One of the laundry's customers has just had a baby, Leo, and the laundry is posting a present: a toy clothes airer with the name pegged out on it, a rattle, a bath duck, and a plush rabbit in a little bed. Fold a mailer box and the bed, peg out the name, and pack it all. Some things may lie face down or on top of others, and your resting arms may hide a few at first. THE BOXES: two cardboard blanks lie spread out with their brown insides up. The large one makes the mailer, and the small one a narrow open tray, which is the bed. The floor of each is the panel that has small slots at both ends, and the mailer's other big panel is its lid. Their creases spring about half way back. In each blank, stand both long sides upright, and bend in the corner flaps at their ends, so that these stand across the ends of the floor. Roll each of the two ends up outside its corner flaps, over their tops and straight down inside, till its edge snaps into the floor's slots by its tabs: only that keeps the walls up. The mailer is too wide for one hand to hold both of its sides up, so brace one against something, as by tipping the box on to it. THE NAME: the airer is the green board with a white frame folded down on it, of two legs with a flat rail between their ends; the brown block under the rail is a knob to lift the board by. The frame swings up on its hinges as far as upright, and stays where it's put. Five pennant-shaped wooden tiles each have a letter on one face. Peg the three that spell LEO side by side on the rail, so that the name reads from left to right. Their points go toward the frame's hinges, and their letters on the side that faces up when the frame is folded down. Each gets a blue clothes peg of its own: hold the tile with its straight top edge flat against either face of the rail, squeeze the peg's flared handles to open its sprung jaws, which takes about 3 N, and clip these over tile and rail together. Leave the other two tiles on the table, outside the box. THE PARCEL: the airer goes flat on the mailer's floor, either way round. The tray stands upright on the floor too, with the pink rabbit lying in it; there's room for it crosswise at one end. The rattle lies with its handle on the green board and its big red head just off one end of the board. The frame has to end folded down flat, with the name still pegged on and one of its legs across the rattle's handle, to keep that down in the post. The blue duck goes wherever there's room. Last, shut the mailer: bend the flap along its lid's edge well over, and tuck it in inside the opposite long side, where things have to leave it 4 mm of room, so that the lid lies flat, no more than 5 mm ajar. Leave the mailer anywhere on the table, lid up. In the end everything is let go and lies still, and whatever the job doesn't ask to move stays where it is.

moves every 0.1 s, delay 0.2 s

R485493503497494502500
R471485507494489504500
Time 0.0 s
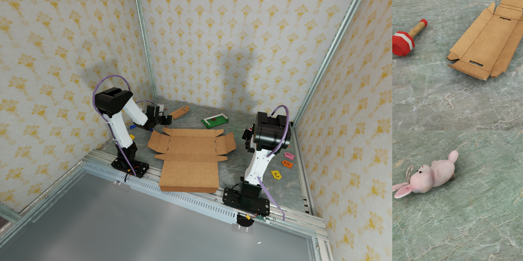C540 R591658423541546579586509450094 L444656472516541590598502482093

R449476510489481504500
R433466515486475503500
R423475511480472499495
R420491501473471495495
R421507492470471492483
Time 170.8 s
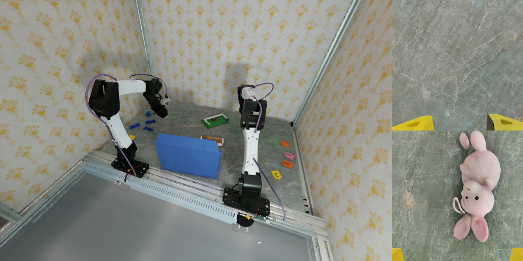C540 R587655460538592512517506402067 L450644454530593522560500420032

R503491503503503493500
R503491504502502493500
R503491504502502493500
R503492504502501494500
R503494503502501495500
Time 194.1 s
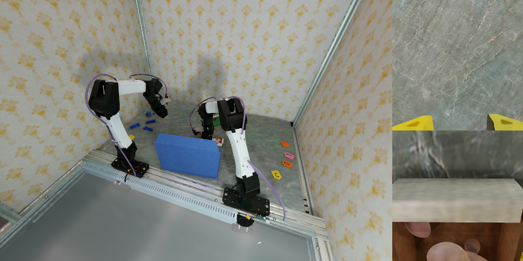C540 R520677432505600498519501598053 L450644454530593522560500420032

R500499499500500500506
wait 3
R500484499500501500500 L515502506499502500500
R499469498500503500500 L531503512498503500500
R497450489500515500500 L553506520498505500500
R494433483502527500500 L570508525498506499500
R491430476503536501500 L576510528499505499500
R489436471503542501500 L577509532501503499500
R490453466501545501500 L577510534503502498500
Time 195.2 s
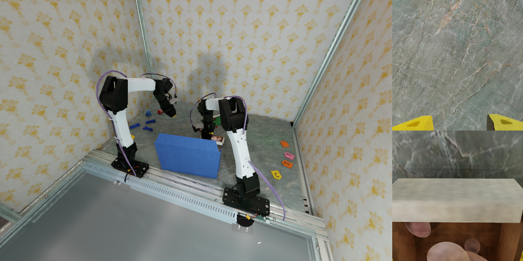C540 R520670429506600495530503595053 L463645458531593517555497417032

R490467464499547501500 L577511534503502497500
R492480460498548501500 L576513533504502496500
R493488458498548501500 L577515532505502495500
R494494457499548502500 L571517527505501496500
R494496459502548503500 L566517524505501495500
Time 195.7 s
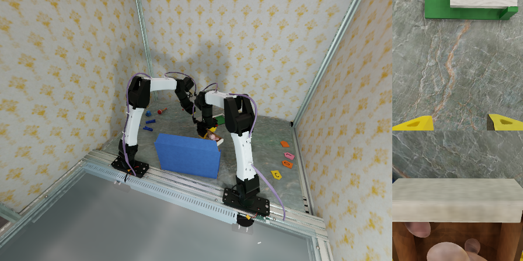C540 R517653418505600497573498568053 L494648470536592516549496413032

R494500463504547504500 L554516519504500496500
R493502470506546504500 L543515515504500497500
R492503478505542505500 L526514509
R492503482505539505500 L514513503
R491507489504531505500 L507513500
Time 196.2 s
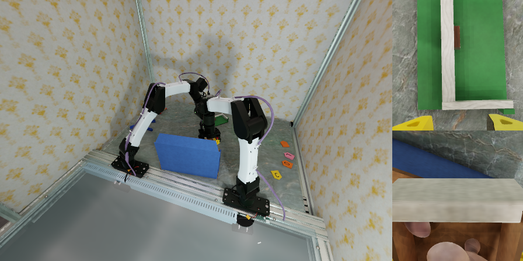C540 R518654397506599491599495515053 L519651480545587521545498411032

R491510493504524505500 L506512500
R490507500504515505500 L506512500
R490502504504509505500 L505512499
R489497507504505505500 L503509499
R490496507504502505500 L501504500
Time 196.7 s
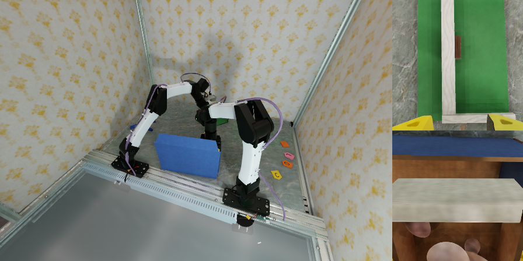C540 R519658391505599491598494483053 L521653481545587522546499411032

R491496506503501505500
R491496505503500505500 L500498501
R493496504503500504500 L500498501
R495496503502500503500
R497498502
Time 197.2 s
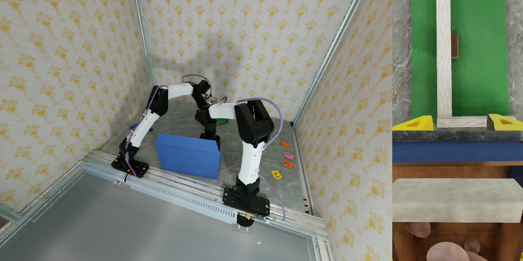C540 R518658392502600493598497480053 L522655481543587522546499411032

R499500501
R499500501
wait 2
R499501499 L502508504
R498501498 L505516509
R497502496 L509523512
R497502495 L510529513500501501500
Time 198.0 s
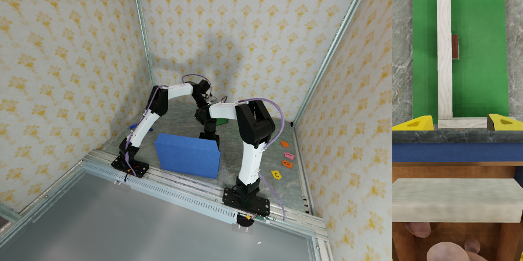C540 R516657392499600494598499480053 L522654481544587522546499411032

R498502495 L510530513
R500502496 L509528513501502501500
R502512496 L505518508
R502521497 L500510504
R502527497 L498509502
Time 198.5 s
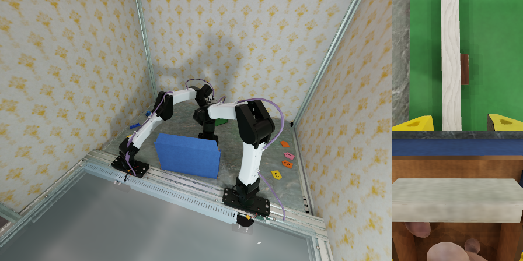C540 R515658391499600495598500480053 L527665486544587522546500411032

R501529499 L498512502
R500523500 L498512502
R500525499 L498517502
R500525499 L499515503
R502525497497500498500 L500512504
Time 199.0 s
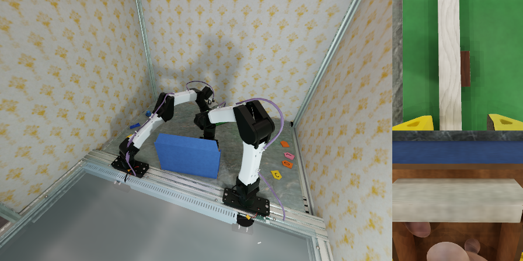C540 R515663391498600496598501480053 L527668486543588521546499411032

R502524496497500497500 L500508504
R502522496497500498500 L501504505503501499500
R502522496497500498500 L500503504
R503521495497500497500 L499503503
R503520494497500497500 L499503503
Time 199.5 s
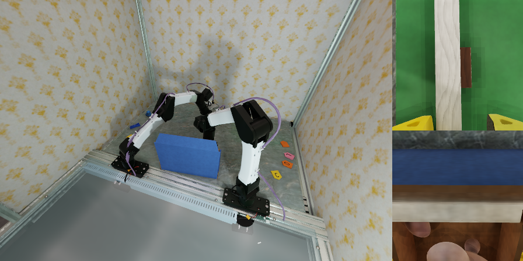C540 R515669391497600497598502480053 L527671486543588521546499411032

R503520493497500497500 L499501503
R503520493496500497500 L500498503
R503518494496500497500 L500497503
R504515495496500497500 L500494503
R504513494497500497500 L500493503
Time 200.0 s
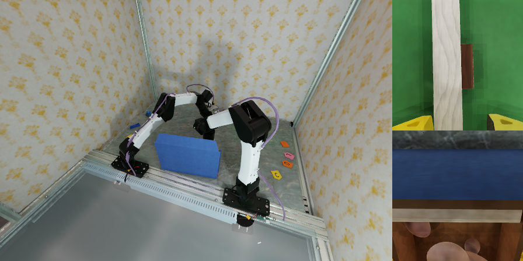C540 R514672391497600497598502480053 L527674486542588521545500411032

R505512494496500497500 L500493502
R505512493496500497500 L499494501
R505512494496500497500 L499494501
R505510494497500497500 L499494501
R503506496 L500493501
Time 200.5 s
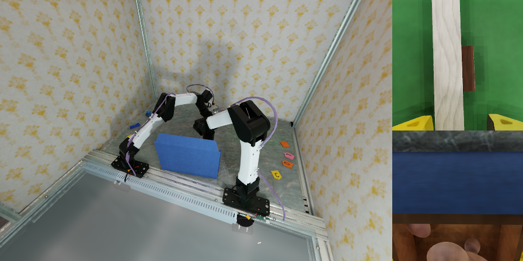C540 R514673391498600496598501480053 L527674486543588522544501410032

R502502498 L500493501
L500494501
L500494500
L500496500
hold
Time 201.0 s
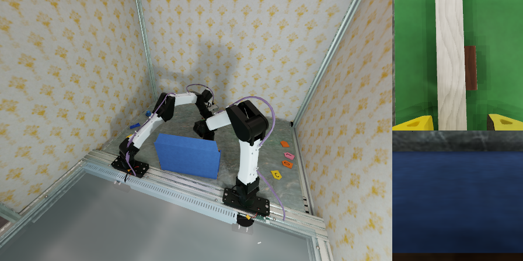C540 R515675390499600494598500480053 L527673487543588522545501411032

hold
L499503499
L499503499
L500503499
L500502499
L499502499
L500502499
L500502499
L500502499
L500502499499500500495
L499502499499500500495
L499502499499500500494
L500502499499500500494
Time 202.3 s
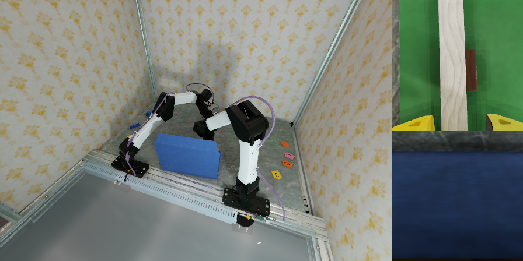C540 R515675389499600494598499480053 L527672487543587523545501411029

L500502499499500500494
L500502500499500500494
L499502500499500500494
L499502500500500500494
L500502500500500501494
